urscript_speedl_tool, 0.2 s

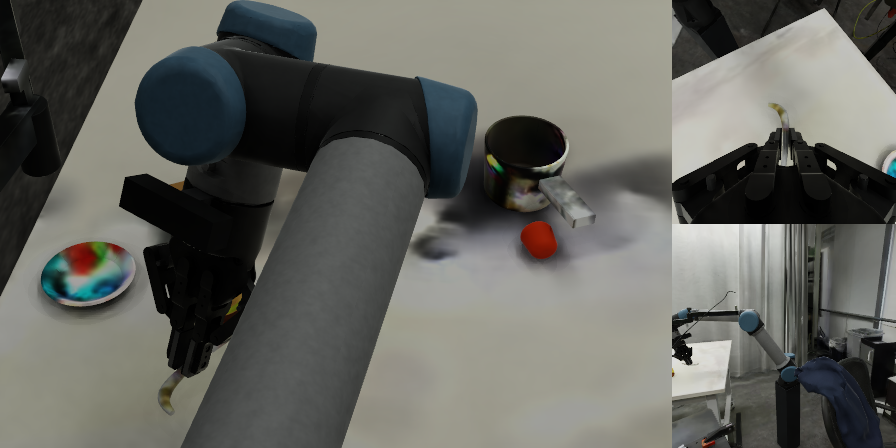R -125 674 580, -26 89 -36, -81 0 59, 9. Camera 1561, 0 67 74, 100 0 0

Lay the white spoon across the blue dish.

speedl(in_tool([0.020, 0.012, -0.048, 0.00, 0.00, 0.00]), a=5)
rq_move(254)
